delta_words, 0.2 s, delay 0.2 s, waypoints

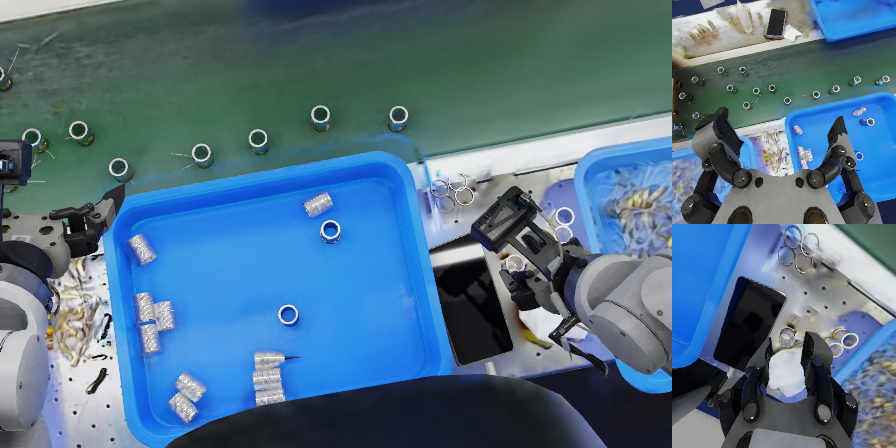R 219 997 187, -32 88 34, 73 0 69, 41. L -280 817 232, 1 59 80, 100 1 -2, 121. Camera 1039, 0 97 23, 100 0 0

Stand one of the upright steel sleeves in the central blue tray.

R down 12 tipaway 0 close 1
